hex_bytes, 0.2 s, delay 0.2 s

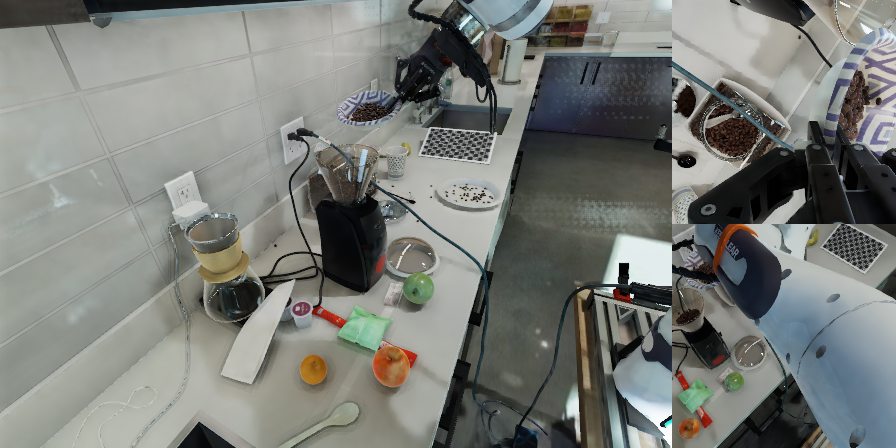R 122 204 796, -63 76 15, -78 -61 -17, 11. Camera 609, -4 55 83, 100 6 0

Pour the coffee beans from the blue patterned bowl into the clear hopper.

8057FE803800800800E11
